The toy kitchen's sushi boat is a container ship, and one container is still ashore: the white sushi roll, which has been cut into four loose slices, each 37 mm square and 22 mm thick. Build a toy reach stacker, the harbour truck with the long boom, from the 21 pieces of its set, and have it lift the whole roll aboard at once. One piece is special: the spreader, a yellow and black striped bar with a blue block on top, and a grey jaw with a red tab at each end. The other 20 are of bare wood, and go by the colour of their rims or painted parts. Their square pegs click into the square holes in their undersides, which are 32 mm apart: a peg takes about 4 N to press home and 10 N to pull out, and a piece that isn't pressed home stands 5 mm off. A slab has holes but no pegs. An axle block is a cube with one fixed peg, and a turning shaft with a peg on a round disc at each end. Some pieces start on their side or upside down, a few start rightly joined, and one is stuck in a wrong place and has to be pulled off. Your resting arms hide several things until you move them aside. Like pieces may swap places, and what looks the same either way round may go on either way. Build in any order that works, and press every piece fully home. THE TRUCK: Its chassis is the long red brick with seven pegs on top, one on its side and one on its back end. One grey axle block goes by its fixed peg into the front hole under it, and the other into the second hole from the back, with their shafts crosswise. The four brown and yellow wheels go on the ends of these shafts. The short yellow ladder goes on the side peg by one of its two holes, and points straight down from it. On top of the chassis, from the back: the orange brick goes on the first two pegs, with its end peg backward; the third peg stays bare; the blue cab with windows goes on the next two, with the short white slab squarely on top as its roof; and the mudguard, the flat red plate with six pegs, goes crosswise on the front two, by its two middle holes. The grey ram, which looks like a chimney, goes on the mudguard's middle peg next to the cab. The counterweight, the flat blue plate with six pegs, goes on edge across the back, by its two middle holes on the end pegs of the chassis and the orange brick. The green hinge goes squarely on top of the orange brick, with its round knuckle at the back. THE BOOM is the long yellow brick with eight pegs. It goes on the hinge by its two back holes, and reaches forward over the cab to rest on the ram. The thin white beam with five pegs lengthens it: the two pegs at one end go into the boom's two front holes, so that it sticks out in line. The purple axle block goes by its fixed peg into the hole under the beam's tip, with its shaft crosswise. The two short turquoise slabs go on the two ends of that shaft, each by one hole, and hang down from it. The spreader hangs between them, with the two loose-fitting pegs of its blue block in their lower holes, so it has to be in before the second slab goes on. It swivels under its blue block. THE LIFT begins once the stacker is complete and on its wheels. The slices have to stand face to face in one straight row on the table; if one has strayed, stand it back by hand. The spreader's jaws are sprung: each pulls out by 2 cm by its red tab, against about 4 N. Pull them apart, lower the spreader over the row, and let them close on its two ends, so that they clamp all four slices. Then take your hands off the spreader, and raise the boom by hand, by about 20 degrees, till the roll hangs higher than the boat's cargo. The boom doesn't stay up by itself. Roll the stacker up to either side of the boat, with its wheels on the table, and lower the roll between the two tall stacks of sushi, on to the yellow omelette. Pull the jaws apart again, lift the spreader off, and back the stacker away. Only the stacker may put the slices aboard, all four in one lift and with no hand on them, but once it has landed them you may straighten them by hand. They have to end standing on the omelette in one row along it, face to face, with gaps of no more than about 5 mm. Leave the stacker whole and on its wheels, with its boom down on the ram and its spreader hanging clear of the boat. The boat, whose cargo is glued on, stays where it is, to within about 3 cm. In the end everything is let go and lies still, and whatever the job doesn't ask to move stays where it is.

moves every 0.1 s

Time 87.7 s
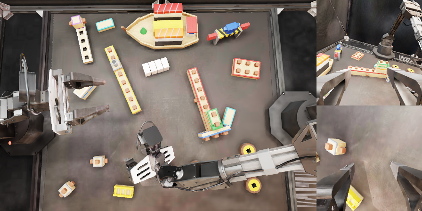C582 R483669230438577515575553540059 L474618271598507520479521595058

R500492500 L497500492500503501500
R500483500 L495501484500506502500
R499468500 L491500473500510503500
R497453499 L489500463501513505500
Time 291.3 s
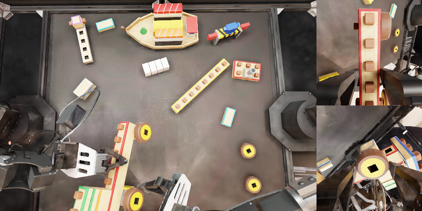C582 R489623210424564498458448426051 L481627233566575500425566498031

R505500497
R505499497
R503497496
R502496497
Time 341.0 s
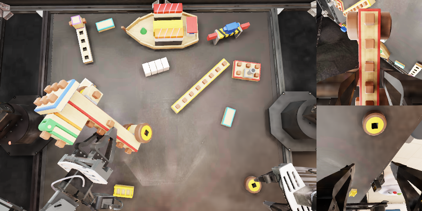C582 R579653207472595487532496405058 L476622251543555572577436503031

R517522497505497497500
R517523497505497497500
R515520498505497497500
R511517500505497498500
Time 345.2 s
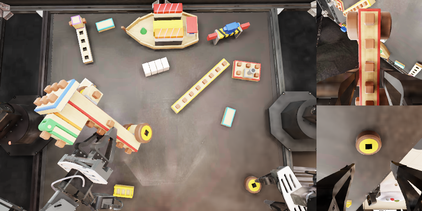C582 R584663205475596489535498407058 L476622251543555572577436503031

R502507505503500499500
R503507505503500498500
R503507505503500498500
R503507505503499498500
R502507504503499499500
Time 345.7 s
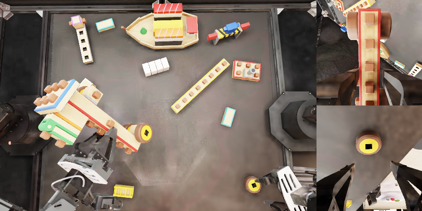C582 R584663205475596489535498406058 L476622251543555572577436503031

R502507504503499499500
R502507505503500498500
R503507505503500498500
R502507505503500499500
R502507504503499499500
R502507504503499499500
R502507505503500498500
R502507505503500498500
R503508505503500498500
R502507504503500499500
R502507504503499499500
R502507505503499498500
R502507505503500498500
R502507505503500498500
R502507505503500499500
R502507505503500499500
R502507505503500499500
R502507505503500498500
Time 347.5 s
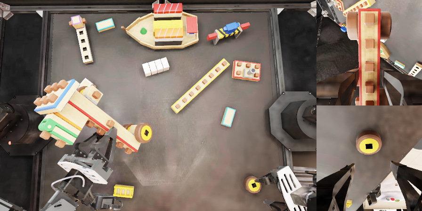C582 R584663205474596489535498406058 L476622251543555572577436503031

R502507505503500498500
R508510506503499498500
R513511507
R518517509503500499500
R520520509
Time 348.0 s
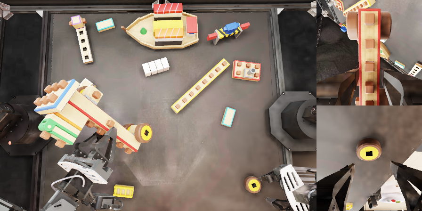C582 R588666206475596489534499406058 L476622251543555572577436503031

R514524509
R507525507
R502524506503499499500
R501523506503500498500
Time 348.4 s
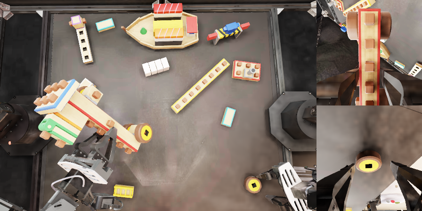C582 R590672206475596489535498406058 L476622251543555572577436503031

R498520505503500498500
R495517504503500499500
R492514505503501499500
R491511505503501499500
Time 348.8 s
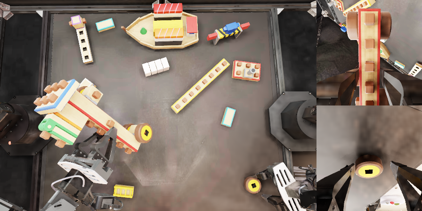C582 R588675206475596489536499407058 L476622251543555572577436503031

R492509504503501499500
R492507502
R492506501
R493505502
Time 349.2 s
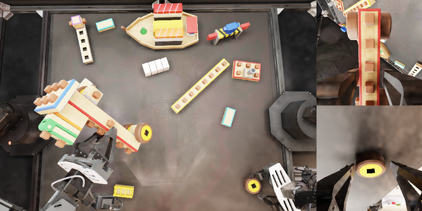C582 R586676205475596490535499406058 L476622251543555572577436503031

R494505503
R494505503
R496504503
R498504503
